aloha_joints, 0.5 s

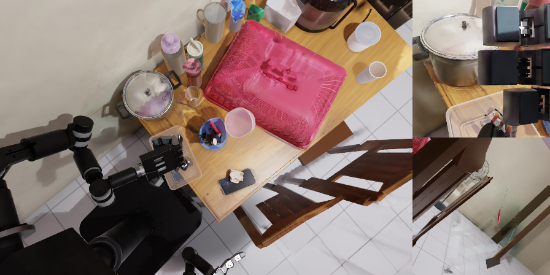R joints 96 -74 -122 -49 87 -127 -9, 342 -470 185, 93 -1 -35, 2 100 1, 114, tips -112 -40 144, -162 -174 130, -136 -195 131, -109 -214 123. L joints -121 -75 -22 111 -149 83 -15, 426 125 216, 5 66 -75, 98 11 16, 0, tips -112 75 122, -89 84 101, -54 88 104, -33 107 98. Camera 507 -60 1286, 8 8 -99, 69 -72 0
[-2.120, -1.315, -0.386, 1.941, -2.608, 1.456, -0.266, 0.00, -0.112, 0.075, 0.122, -0.089, 0.084, 0.101, -0.054, 0.088, 0.104, -0.033, 0.107, 0.098, 1.674, -1.288, -2.134, -0.859, 1.524, -2.215, -0.154, 1.00, -0.112, -0.040, 0.144, -0.162, -0.174, 0.130, -0.136, -0.195, 0.131, -0.109, -0.214, 0.123]

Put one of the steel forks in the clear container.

[-2.057, -1.285, -0.393, 1.911, -2.594, 1.391, -0.258, 0.00, -0.112, 0.075, 0.123, -0.089, 0.085, 0.102, -0.054, 0.088, 0.104, -0.033, 0.107, 0.098, 1.674, -1.288, -2.134, -0.859, 1.524, -2.215, -0.154, 1.00, -0.112, -0.040, 0.144, -0.162, -0.174, 0.131, -0.136, -0.195, 0.131, -0.109, -0.214, 0.123]
